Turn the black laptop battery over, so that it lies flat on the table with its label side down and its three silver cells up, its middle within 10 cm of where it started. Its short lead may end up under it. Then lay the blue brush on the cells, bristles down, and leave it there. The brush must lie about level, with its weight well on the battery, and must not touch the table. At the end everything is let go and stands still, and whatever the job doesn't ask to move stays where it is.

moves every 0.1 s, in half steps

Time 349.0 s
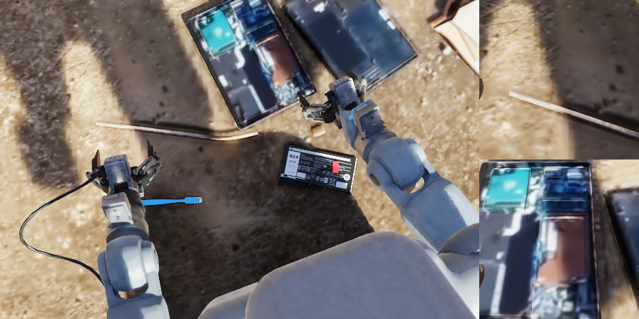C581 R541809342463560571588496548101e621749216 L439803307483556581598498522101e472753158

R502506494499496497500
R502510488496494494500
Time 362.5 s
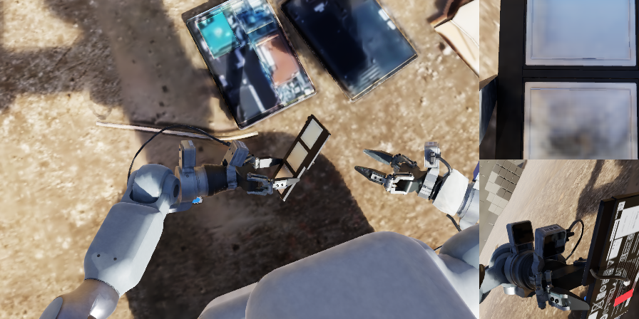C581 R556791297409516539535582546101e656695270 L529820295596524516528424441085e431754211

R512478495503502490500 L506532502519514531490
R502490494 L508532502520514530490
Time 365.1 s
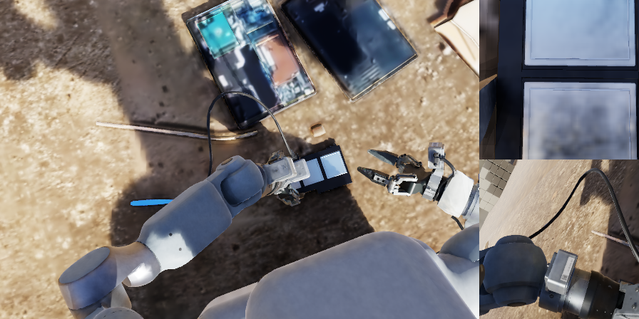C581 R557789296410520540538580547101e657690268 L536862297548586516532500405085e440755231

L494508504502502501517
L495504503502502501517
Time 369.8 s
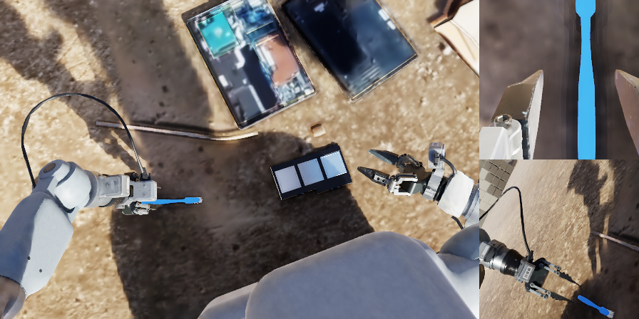C581 R557789296411520540538580547101e657690268 L454849283550587503505501400040e402725214

L490506497
L492508498500502500500
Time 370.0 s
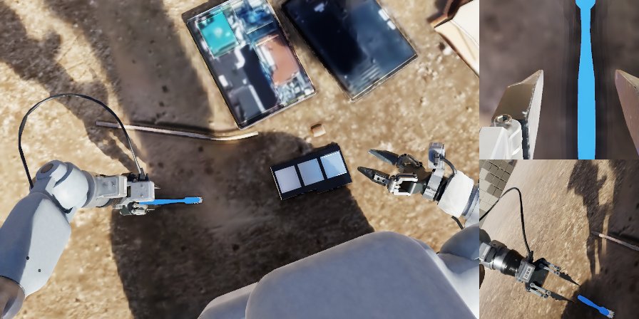C581 R557789296411520540538580547101e657690268 L453850283550587503505501400040e402725214

L495510496
L494510498
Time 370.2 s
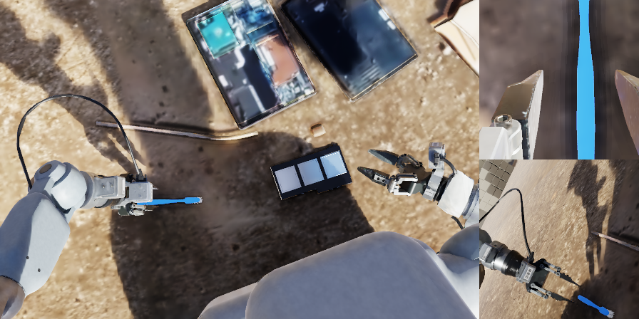C581 R557789296411520540538580547101e657690268 L451851283549587503504501400040e402725214

L496510499
L499506497
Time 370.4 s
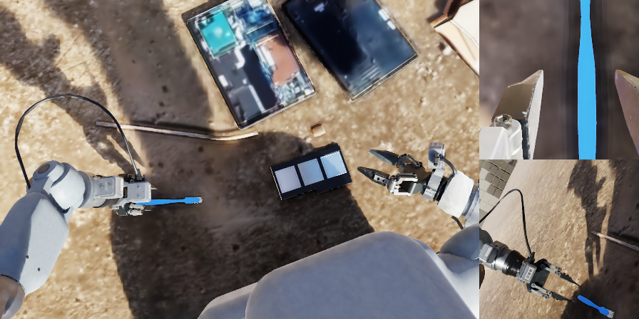C581 R557789296411520540538580547101e657690268 L450851283549587503504501400040e402725214

L505504497
L507502498
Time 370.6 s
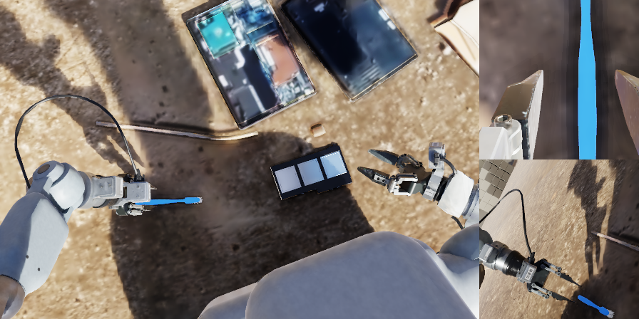C581 R557789296411520540538580547101e657690268 L450851283549587503504501400040e402725214

L505502497
L505502497
L505502497
L505502497
hold
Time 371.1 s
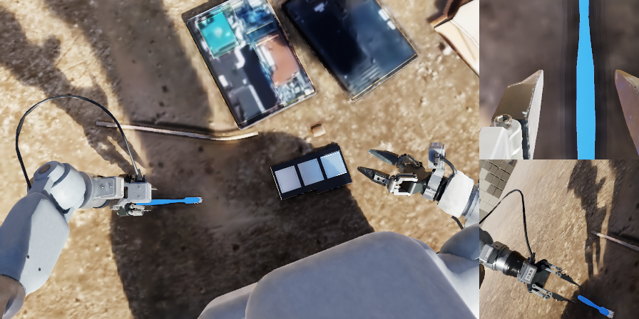C581 R557789296411520540538580547101e657690268 L451852282550587503504501400040e403725214

hold
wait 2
L503506499
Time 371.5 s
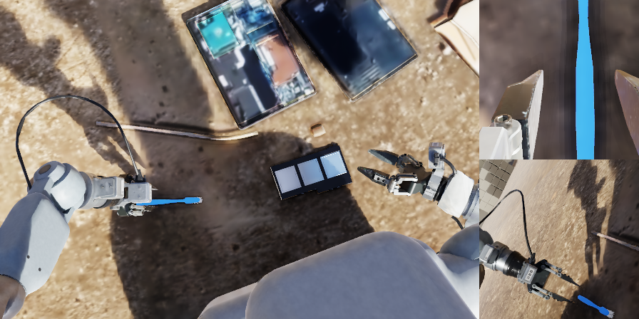C581 R557789296411520540538580547101e657690268 L451852282550587503504501400040e403725214

L503512497
L504522493
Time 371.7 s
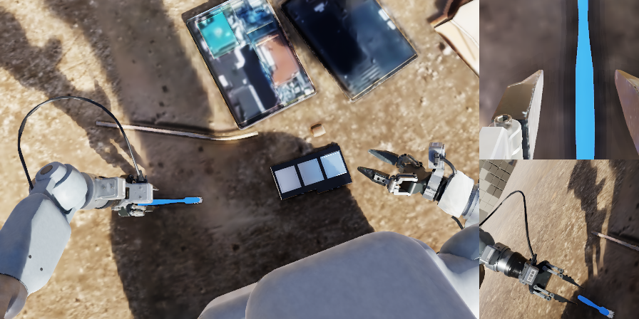C581 R557789296411520540538580547101e657690268 L451853282550587503504501400040e403726215

L503530490498498499500
L505532491
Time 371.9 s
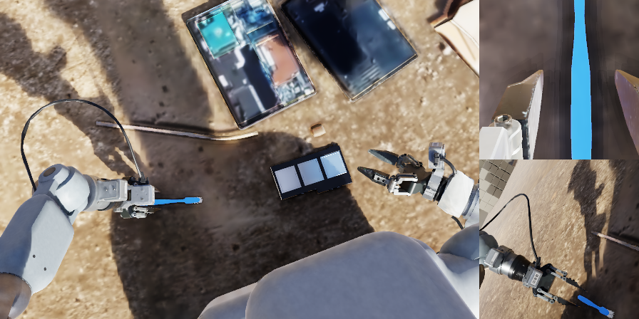C581 R557789296411520540538580547101e657690268 L452856281550587503505500400040e404728215

L502532494
L501526498
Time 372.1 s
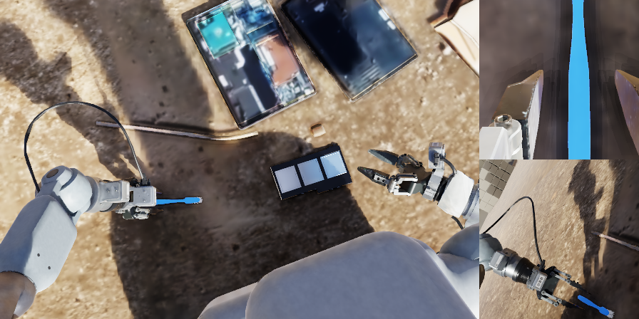C581 R557789296411520540538580547101e657690268 L453859281550586502505500400040e406729216

L499522497
L498514499
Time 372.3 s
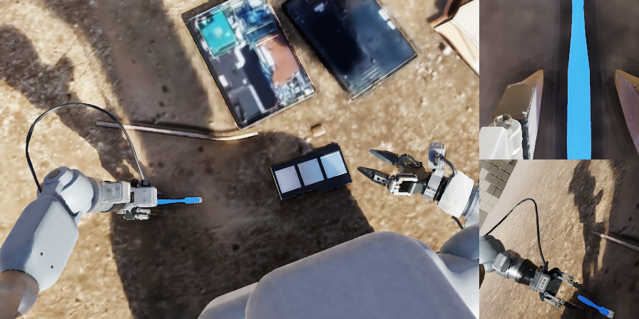C581 R557789296411520540538580547101e657690268 L453861281550586502505500400040e406730217

L498510499
L498506499502498501460
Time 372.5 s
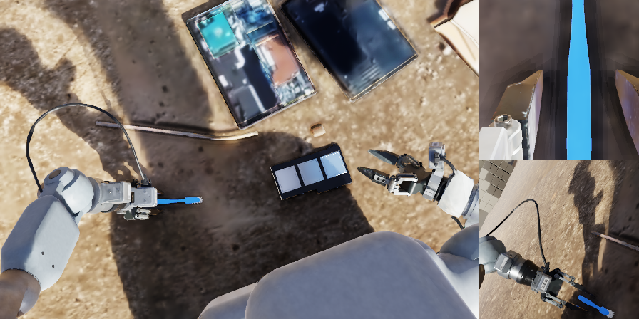C581 R557789296411520540538580547101e657690268 L453862281550586503505500400034e407731217

L498502499500498500460
L497502497500500500472
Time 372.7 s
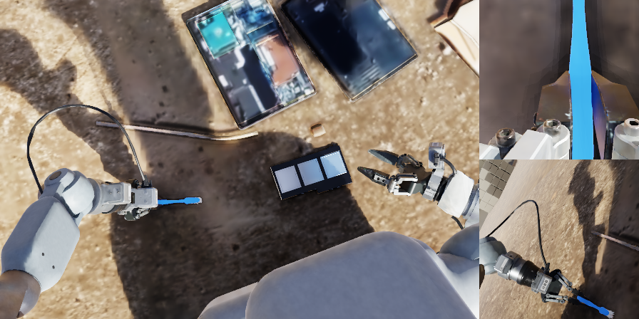C581 R557789296411520540538580547101e657690268 L453862281550586503505500400011e407731217

L496500501500500500490
L497500501499500502490
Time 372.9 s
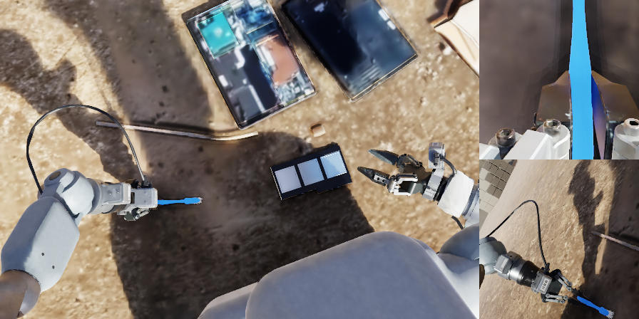C581 R557789296411520540538580547101e657690268 L453862281550586503505500400011e407731217

L497500501499500502490
L497490501
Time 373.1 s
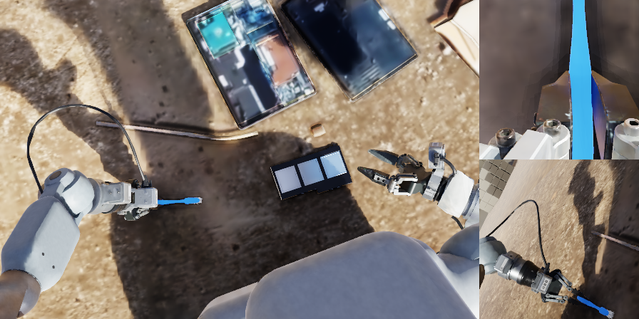C581 R557789296411520540538580547101e657690268 L453862281550587503505500400011e407731217

L497480501
L497458501
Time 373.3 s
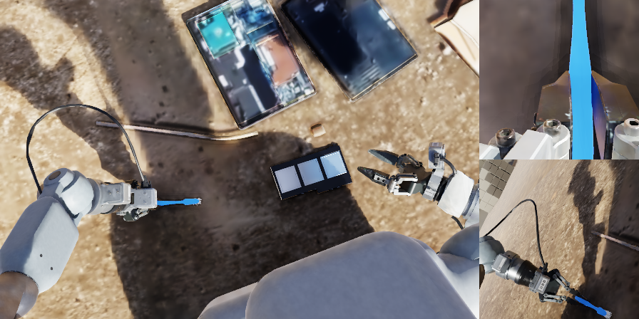C581 R557789296411520540538580547101e657690268 L453861280550587502505500400011e406730216

L501442504
L503446509
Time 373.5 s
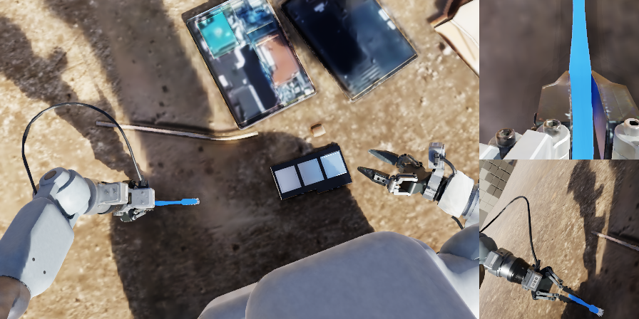C581 R557789296411520540538580547101e657690268 L452855280549587502505499400011e403727214

L505460510
L504478506
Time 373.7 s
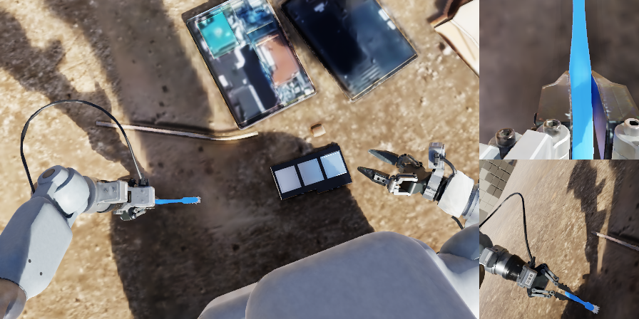C581 R557789296411520540538580547101e657690268 L453852280550587502505500400011e402725213

L500490506
L501494504
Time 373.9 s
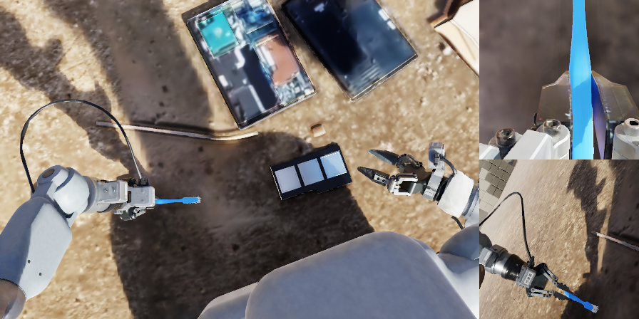C581 R557789296411520540538580547101e657690268 L453851280550587502505500400011e402725213

L498496506
L498496506
L498496506
L501496504
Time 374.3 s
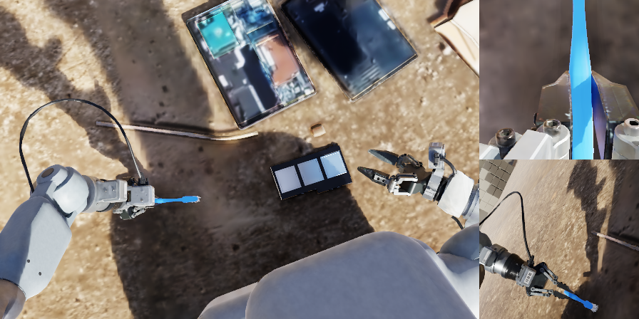C581 R557789296411520540538580547101e657690268 L453851281550587503505500400011e402725213

hold
hold
